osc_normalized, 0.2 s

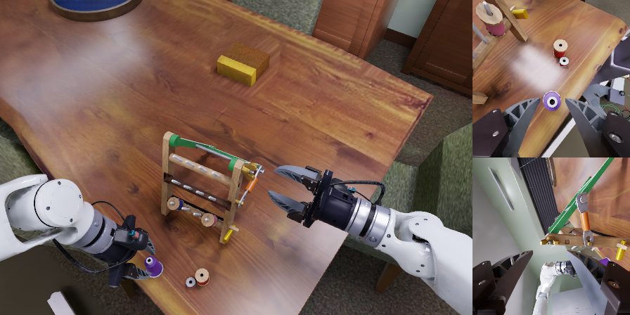R 449 35 224, 16 99 1, -28 6 -96, 57. L 262 270 55, 10 -41 -90, -97 -25 1, 41. Camera 84 6 804, 56 18 -81, 30 -95 0

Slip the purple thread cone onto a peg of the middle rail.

[0.000, 0.000, 0.000, 0.000, 0.000, 0.000, -0.40, -0.004, 0.000, 0.009, -0.003, 0.006, -0.006, -0.02]
